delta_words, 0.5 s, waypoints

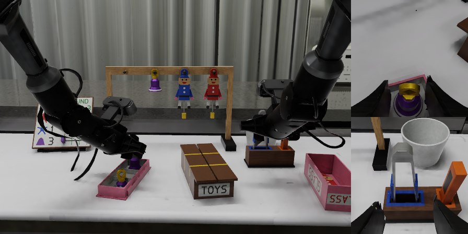R 214 227 723, -1 52 86, 100 0 1, 50. L -101 272 724, 44 58 68, 84 -1 -54, 33. Camera 323, 0 25 97, 100 0 0

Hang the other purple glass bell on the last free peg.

R right 0 tipaway 0 open 1 L right 3 up 2 away 1 tipaway 0 open 1
